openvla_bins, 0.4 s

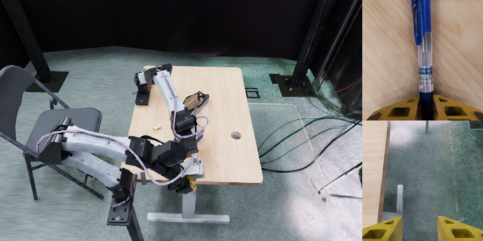R 40 219 910, 69 51 51, -4 73 -68, 29. L 36 124 1172, 22 45 87, 78 46 -43, 10. Camera 953, 0 -68 -73

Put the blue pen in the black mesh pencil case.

128 128 128 128 128 128 80 127 106 106 128 129 129 0
